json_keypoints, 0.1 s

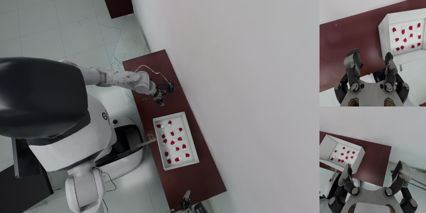R 400 -490 313, 77 23 -60, 26 -96 -4, 120. L 442 82 190, 45 -28 -85, -29 -94 17, 68. Camera 305 -214 1112, 10 28 -96, 94 -34 0
{"right": {"points": [308.2, -518.1, 385.0, 381.8, -422.4, 316.2, 418.9, -557.5, 310.7]}, "left": {"points": [388.9, 115.7, 292.2, 429.8, 40.0, 197.6, 455.1, 123.3, 183.0]}}

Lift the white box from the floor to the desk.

{"right": {"points": [308.2, -518.2, 384.8, 381.9, -422.4, 316.0, 418.9, -557.5, 310.5]}, "left": {"points": [388.9, 81.3, 284.9, 430.5, 12.4, 188.5, 452.1, 81.8, 176.4]}}
